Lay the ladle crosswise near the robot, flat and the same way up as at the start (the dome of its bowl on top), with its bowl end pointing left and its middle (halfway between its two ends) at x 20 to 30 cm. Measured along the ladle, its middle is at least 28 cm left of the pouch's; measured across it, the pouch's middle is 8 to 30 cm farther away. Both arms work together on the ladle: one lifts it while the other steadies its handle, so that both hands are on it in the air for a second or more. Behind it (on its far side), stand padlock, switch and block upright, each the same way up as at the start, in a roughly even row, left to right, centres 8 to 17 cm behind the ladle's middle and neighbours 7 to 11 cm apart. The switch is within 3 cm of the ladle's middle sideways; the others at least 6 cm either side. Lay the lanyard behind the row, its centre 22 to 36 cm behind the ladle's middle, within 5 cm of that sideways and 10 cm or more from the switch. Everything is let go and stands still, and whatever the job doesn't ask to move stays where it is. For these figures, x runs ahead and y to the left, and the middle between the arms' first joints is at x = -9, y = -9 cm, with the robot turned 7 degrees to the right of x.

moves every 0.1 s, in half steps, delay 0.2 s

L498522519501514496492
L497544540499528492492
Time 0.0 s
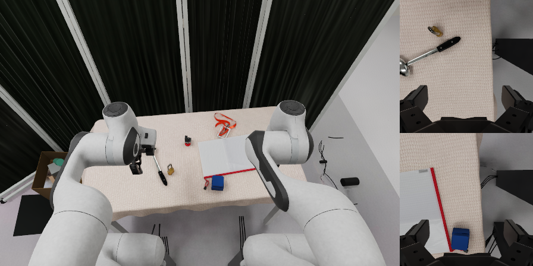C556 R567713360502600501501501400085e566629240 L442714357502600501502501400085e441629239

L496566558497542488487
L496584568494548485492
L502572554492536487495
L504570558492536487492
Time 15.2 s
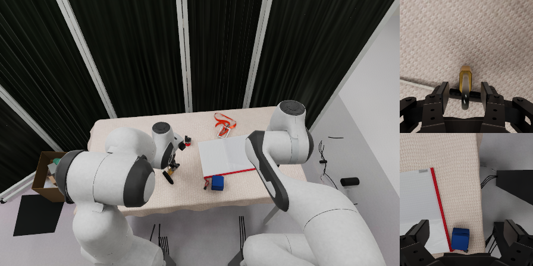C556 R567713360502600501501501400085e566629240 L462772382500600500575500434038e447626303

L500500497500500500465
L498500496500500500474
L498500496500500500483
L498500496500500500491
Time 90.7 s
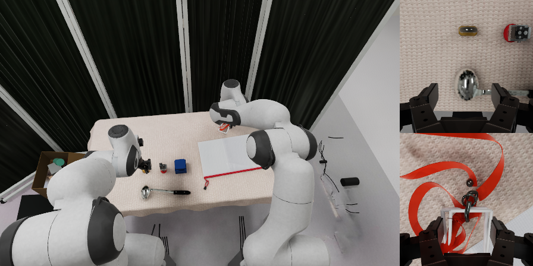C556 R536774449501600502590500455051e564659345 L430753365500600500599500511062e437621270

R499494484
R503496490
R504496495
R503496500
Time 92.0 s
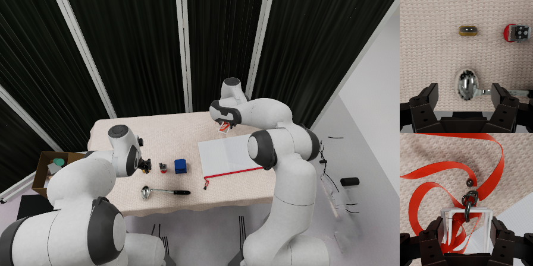C556 R536773446500600499590500456051e564657344 L430753365500600500599500511062e437621270

R417498470
R411498468
R410496467504504498490
R433498476504506498490
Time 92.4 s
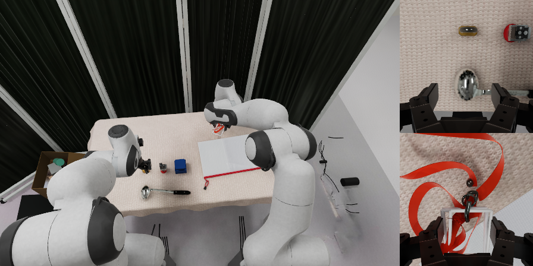C556 R525773442499600498590500457051e561656343 L430753365500600500599500511062e437621270

R434498478504506498490
R431498478504506498490
R421500475506506499490
R436500482506504499490
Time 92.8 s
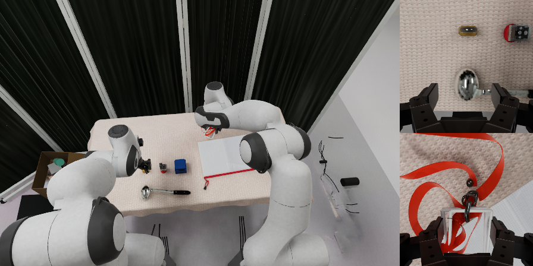C556 R513773437499600497590499457051e556655342 L430753365500600500599500511062e437621270

R430500480506504499490
R427500480507504498490
R419498478507506498490
R434500485507504498490
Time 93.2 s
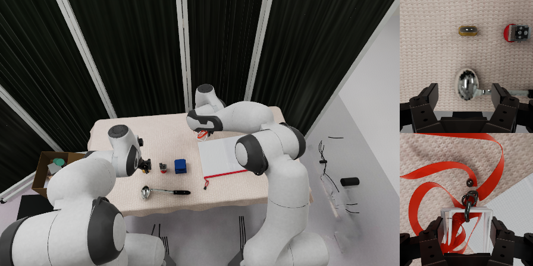C556 R503772433499600497590500457051e552654341 L430753365500600500599500511062e437621270

R431500482507504498490
R428500483507504498490
R419500481507504498490
R434500488507504498490
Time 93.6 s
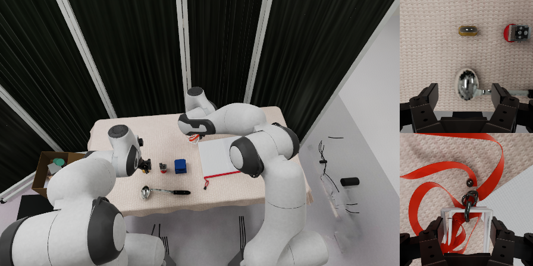C556 R493772429499600497590500457051e549654340 L430753365500600500599500511062e437621270

R428500488507504498490
R424500490507504498490
R414500490507504498490
R428500498507504498490
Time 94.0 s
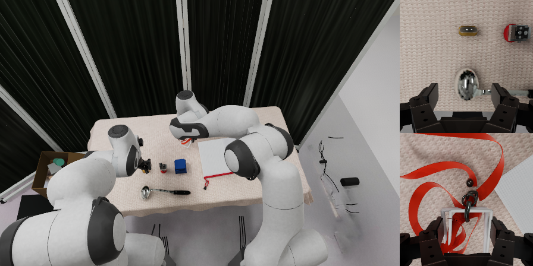C556 R481772423499600497590500457051e544654338 L430753365500600500599500511062e437621270

R424504497505504496490
R421508495505504496490
R412512493504506495490
R427516500504504495490
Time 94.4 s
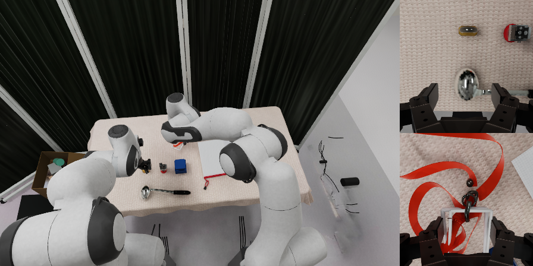C556 R471770418499600498590501457051e540655337 L430753365500600500599500511062e437621270

R422528501505504496490
R422538501505504496490
R422542503505504496490
R434540508505504496490
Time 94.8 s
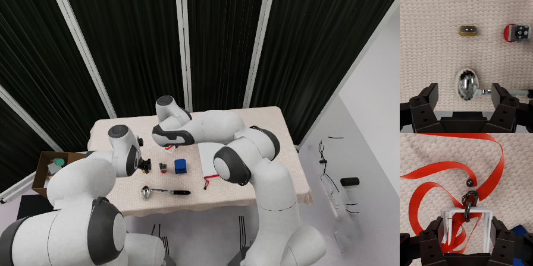C556 R460771414498600498590501457051e535657336 L430753365500600500599500511062e437621270

R448546513505504496490
R463550519506504495490
R472550524506504495490
R475548526506504495490
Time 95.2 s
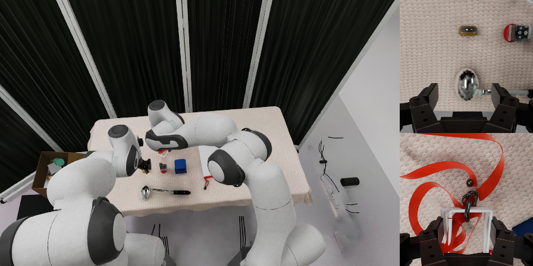C556 R453775410498600497590501457051e531661337 L430753365500600500599500511062e437621270

R477542527508504496490
R479538527508504496490
R484536528509504494490
R484534528509504494490
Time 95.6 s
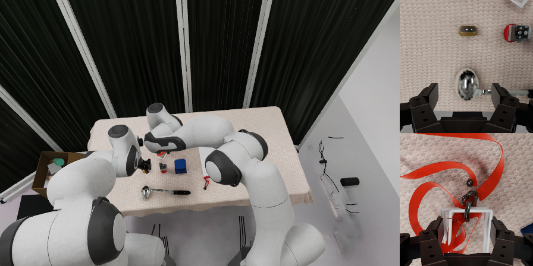C556 R451780410498600496590500457051e529664338 L430753365500600500599500511062e437621270

R485536529511502496490
R485536529510502497490
R485532529510502497490
R485526529510502497490
